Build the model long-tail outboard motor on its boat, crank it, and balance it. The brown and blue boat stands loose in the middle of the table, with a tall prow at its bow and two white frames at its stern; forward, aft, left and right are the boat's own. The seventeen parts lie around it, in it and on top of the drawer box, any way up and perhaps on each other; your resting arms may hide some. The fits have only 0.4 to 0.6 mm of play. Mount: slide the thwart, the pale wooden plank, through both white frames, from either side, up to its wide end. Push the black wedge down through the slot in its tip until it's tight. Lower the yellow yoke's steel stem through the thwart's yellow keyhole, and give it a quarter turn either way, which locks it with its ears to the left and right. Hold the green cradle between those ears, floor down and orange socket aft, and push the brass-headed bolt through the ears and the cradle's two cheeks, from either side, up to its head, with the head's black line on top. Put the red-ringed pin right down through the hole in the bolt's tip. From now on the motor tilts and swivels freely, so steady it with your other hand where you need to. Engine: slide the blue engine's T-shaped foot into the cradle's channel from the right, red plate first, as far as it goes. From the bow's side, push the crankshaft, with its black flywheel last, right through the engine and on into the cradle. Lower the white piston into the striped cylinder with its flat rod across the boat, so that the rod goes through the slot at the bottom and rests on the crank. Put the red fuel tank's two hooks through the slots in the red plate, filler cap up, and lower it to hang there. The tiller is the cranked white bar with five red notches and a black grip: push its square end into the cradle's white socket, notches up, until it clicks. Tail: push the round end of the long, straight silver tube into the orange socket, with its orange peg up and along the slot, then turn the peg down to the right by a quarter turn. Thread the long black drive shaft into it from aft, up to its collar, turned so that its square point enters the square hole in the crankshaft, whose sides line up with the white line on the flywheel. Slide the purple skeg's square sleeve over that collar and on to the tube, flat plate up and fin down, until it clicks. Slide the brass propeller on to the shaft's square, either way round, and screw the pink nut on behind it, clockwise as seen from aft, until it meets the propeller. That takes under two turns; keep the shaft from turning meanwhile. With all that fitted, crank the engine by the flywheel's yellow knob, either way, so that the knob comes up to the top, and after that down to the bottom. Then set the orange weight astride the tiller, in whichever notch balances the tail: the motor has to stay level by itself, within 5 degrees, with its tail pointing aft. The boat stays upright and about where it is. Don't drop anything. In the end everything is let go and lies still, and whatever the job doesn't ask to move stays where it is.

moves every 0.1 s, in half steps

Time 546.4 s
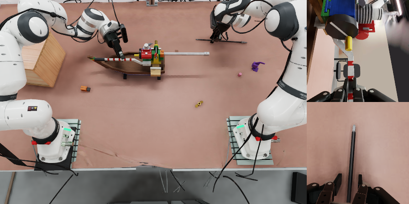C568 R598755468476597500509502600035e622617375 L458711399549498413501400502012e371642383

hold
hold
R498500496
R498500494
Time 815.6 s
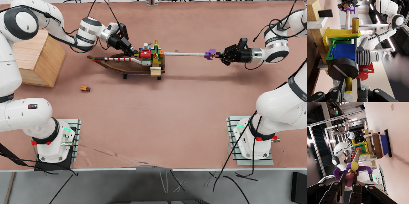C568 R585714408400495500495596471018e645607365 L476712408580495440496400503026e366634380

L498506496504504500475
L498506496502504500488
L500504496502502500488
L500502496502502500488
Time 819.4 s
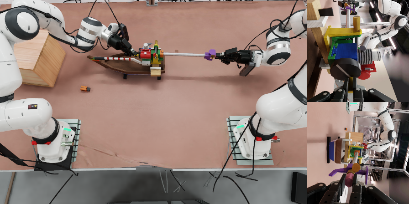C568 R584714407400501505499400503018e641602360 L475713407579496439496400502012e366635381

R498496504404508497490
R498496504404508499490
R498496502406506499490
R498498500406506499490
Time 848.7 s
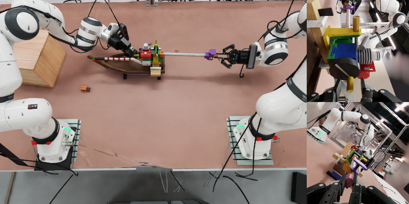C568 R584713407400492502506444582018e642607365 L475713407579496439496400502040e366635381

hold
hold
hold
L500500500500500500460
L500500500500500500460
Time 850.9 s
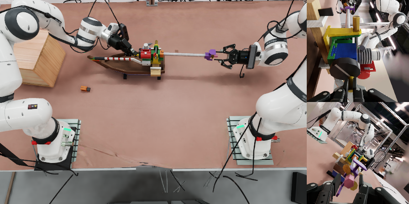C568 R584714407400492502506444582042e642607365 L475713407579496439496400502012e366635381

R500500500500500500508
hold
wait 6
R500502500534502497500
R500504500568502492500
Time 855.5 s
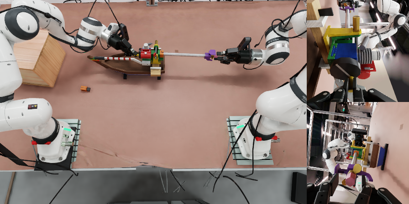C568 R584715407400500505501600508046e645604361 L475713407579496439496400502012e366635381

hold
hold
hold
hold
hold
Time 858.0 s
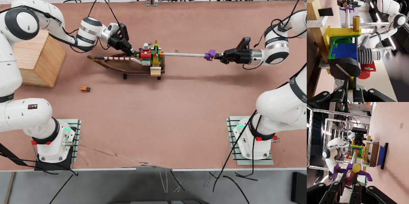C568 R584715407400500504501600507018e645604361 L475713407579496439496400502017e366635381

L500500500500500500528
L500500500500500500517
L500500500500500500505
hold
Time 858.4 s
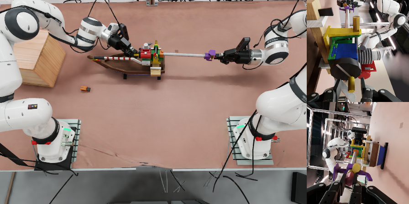C568 R584715407400500504501600507018e645604361 L475713407579496439496400502040e366635381

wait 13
R500498500486500502490
R500498500472500501490
R500498500462500503490
R500498500456500502490
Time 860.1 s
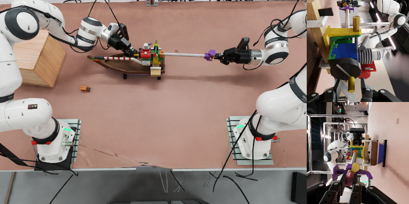C568 R584715407400500504500600494018e645604361 L475713407579496439496400502040e366635381

R500496500454500504490
R500496500454498504490
R500496500454498504490
R500496500454498504490
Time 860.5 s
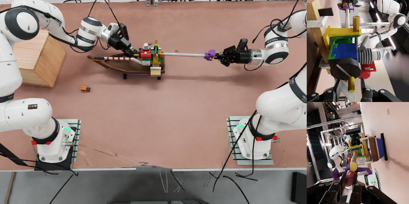C568 R584715407400501504499596470018e645604361 L475713407579496439496400502040e366635381

R500498498468498503490
R500498498480498503490
R500498498490500504490
R500498498496500504490
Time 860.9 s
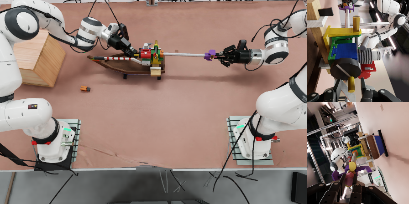C568 R584715407400501504499592461018e645604362 L475713407579496439496400502040e366635381

hold
hold
hold
hold
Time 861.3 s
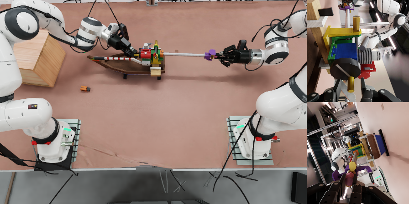C568 R584715407400500504498592460018e645605362 L475713407579496439496400502040e366635381

hold
hold
hold
hold
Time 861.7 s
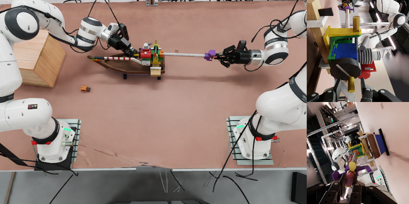C568 R584715407400499504498591460018e645605362 L475713407579496439496400502040e366635381

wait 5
R500500500486498500490
R500500500472498501490
R500500500460498501490
R500500500456498502490
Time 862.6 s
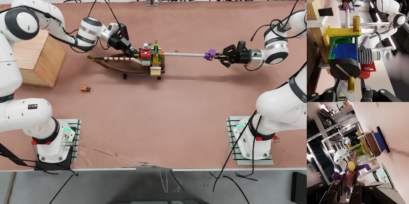C568 R584715407400499503497585448018e645605362 L475713407579496439496400502040e366635381

R500502498454498502490
R500502498452498502490
R500502498452498502490
R500502498452498502490
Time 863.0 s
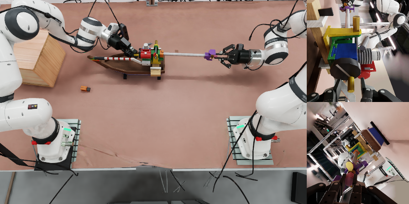C568 R584715407400498503496571429018e645605363 L475713407579496439496400502040e366635381

R500502498466498501490
R500502498480498499490
R500502498490498500490
hold
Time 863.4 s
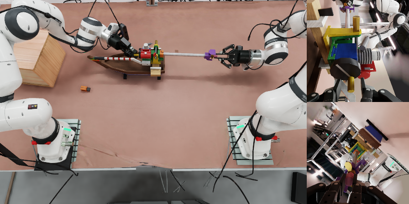C568 R584715408400498503496563422018e645606363 L475713407579496439496400502040e366635381

hold
hold
hold
hold
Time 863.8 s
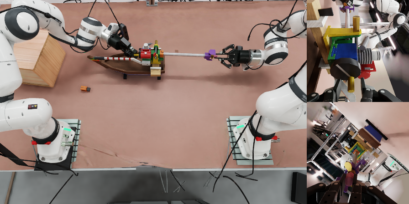C568 R584715408400498503497562421018e645606363 L475713407579496439496400502040e366635381

hold
hold
hold
R500500498488500500490
R500500498474500501490
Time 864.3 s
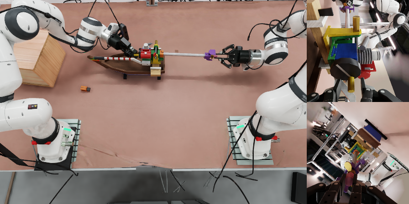C568 R584715408400498503497559419018e645606363 L475713407579496439496400502040e366635381

R500500498462500501490
R500500498458500503490
R500500498456500502490
R500500498456500502490
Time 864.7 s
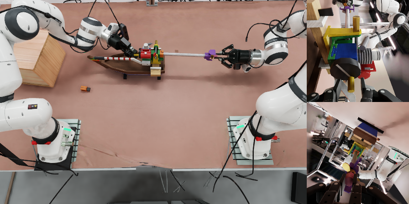C568 R584715407400498503497543410018e644606363 L475713407579496439496400502040e366635381

R500502498454500502490
R500500500454500502490
R500500500468500501490
R500500500482500501490
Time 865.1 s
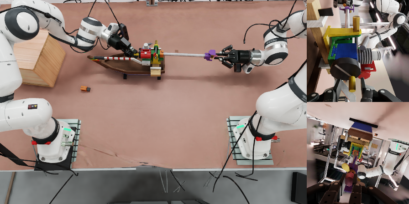C568 R584715407400498502497521402018e644606363 L475713407579496439496400502040e366635381

R500500500494502500490
hold
hold
hold
R500500500486502502490
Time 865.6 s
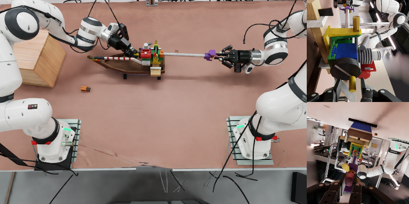C568 R584715407400498502497518402018e644606363 L475713407579496439496400502040e366635381

R500500500476502501490
R500500500466500503490
R500498500464500503490
R500498500474502501490
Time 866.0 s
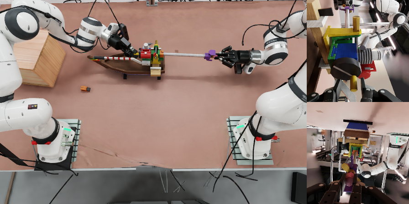C568 R584715407400497502498501400018e644606364 L475713407579496439496400502040e366635381

R500498502486502502490
R500498500494502502490
hold
hold
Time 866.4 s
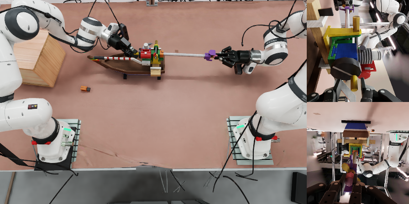C568 R584715407400497502498497400018e644606364 L475713407579496439496400502040e366635381

hold
hold
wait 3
L500498500500500500490
L500494502500500502490
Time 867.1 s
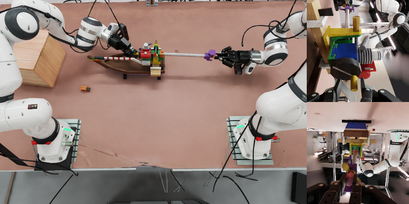C568 R584715407400497503497497400018e644606364 L475713407579496439496400502035e366635381

L500492502500500502491
L500490504
L500490502500502504470
L500490500500502504470
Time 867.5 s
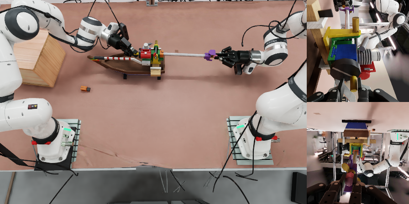C568 R584715407400496503497497400018e644606364 L475712408579495439496400502020e366635381

L500490498500502504472
L502500498502500504487
L500500498502500504487
L500500498502500504487
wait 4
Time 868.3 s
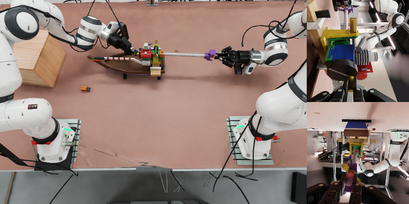C568 R584715407400496503497497400018e644606364 L475711408579496439496400502013e366634380

L500502496
L500504494
L500504494
L500504494
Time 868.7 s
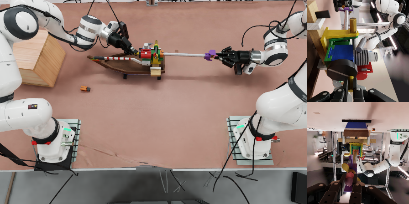C568 R584715407400496503497496400018e644606364 L476711408579497439497400501013e367633380

L500504496
L500504496
hold
hold
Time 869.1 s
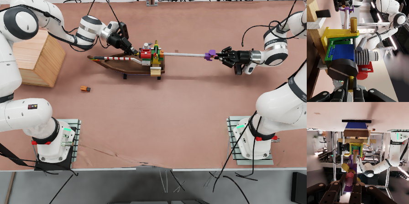C568 R584715407400496503497497400018e644606364 L476711408579497439497400501013e367633380

hold
R500500500500500498520
R500500500500500498520
R500500500500500498520
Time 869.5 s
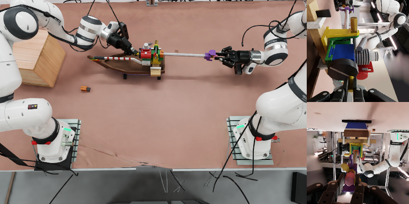C568 R584715407400497503497497400031e644606364 L476711408579497439497400501013e367633380

R500500500500500500512
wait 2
R502502500
R502502502
R502502502
R504502502
R502502502
R510502500
R516502501
R524502501
R530502499
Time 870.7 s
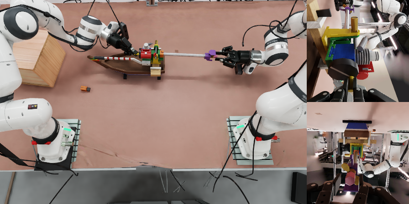C568 R584715407400497504496497400038e644606363 L476711408579497439498400501013e367633380

R536502497
R540502495
R548496492
R550490492500494502500
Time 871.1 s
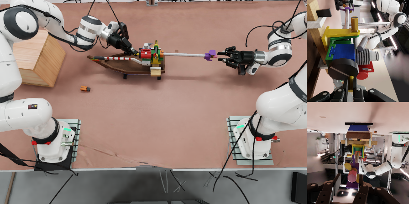C568 R589716408400499506494497400038e646606363 L476711408579497439498400501013e367633380

R544486494500494504500
R550472496500494504500
R556458494500492504500
R546462494500492504500
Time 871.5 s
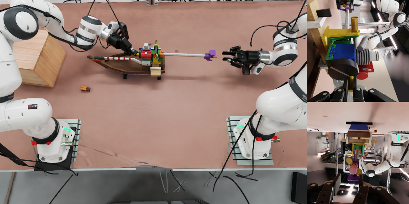C568 R596714407400498506494498400038e648606362 L476711408579497439498400501013e367633380

R534468495498494502500
R518478495498494502500
R508484492496492502500
R506488490496492502500
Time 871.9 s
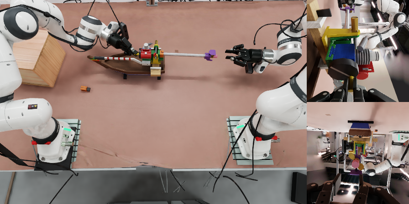C568 R598712408400498507493499400038e649604360 L476712408579497439498400501013e367633380

R506488488496492502500
R506490494498494502500
R506492498
R506496500
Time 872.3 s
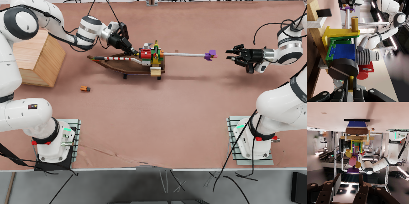C568 R598711407400497503497497400038e649604360 L476712408579497439498400501013e367633380

hold
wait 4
L500496500500500504490
L498492500500500506490
R494488508501500484508 L498490500500498508490
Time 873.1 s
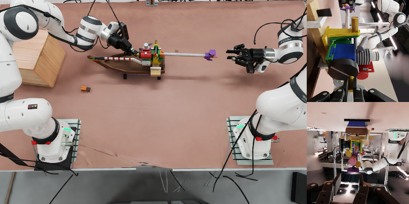C568 R599710407400497503497497400038e649604360 L476712408579497439497400502013e366633380

R487476516499500468508 L498488500500498512490
R475460519500500452508 L498486498502498514490
R459444515502500444500 L498484498501496516490
R442434502502500440500 L498482498503496518490
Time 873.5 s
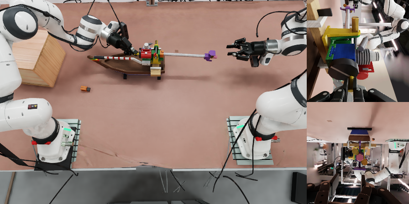C568 R599707411401513503497496400046e644597351 L476711408579498439500400503013e366633380

R432432490502500440500 L498482496503496518490
R425444481502502440500 L498482496503496518490
R423454479504502440500 L498482496501496518490
R421476477504502442500 L498486496502496514490
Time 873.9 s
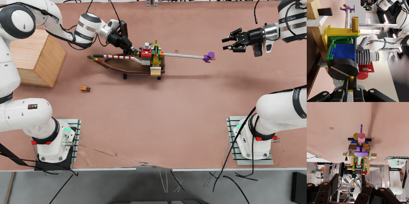C568 R587697412410544502496497400046e634586324 L476709408579503439506400502013e367629378

R419492475504500444500 L498488496502496510490
R427512477502500450500 L498490496502496508490
R435526480501500458500 L498492498502496508490
R449536484501500466500 L498492498500496506490
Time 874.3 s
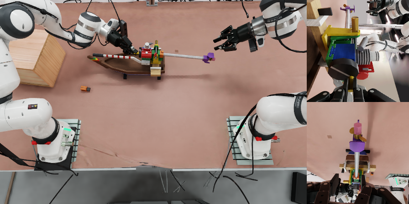C568 R576696410424565502496499400046e629585310 L476709407579505439508400502013e367627377

R458540489501500472500 L498492498500496506490
R466540491501500476500 L498494498
R468540491501500480500 L498496498
R466542491501500482500
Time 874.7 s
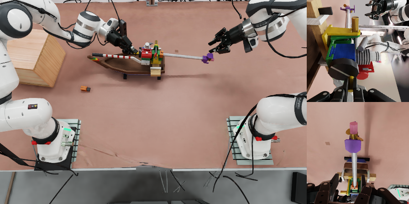C568 R572701409432573503496500400046e627585308 L476708407580508441510401501013e367624375

R466546491501500482500
R472538493500500486500
R472538497498498490500
R474536499498498494500
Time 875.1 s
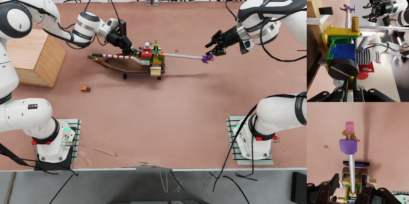C568 R569704408436577503496501400046e626585308 L476708407580507441511401502013e367624375

R476538501
R474536503
R472534503
R468530505500500498500
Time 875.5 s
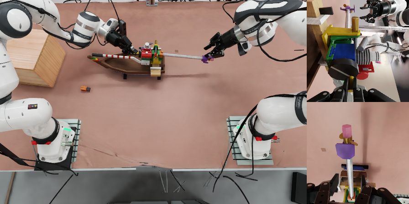C568 R568708407438579502496500400046e626585311 L475708407580507441511401502013e367624375

R466528507
R466522507
R468516509
R472512509
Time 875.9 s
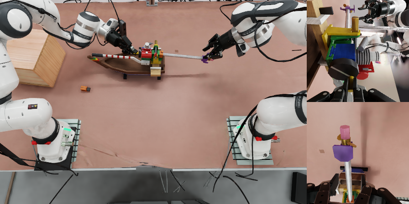C568 R567710406440580502497500400046e625585313 L475708407580507441511401502013e367624375

R474510511
R474508511
R474508511
R478508509
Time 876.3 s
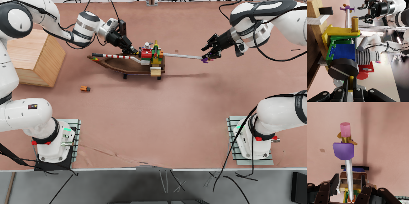C568 R565711407439579503495500400046e625585314 L475708407580507441510401502013e367624375

R486508506
R494506504
hold
hold
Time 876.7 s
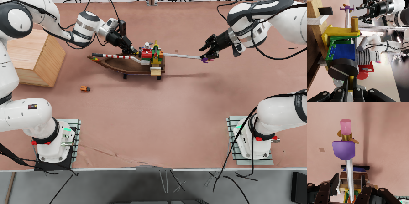C568 R563712408438579502496500400046e625586317 L475708407580507441510401502013e367624375

R504496500
R504496498
R504496498
R504496498
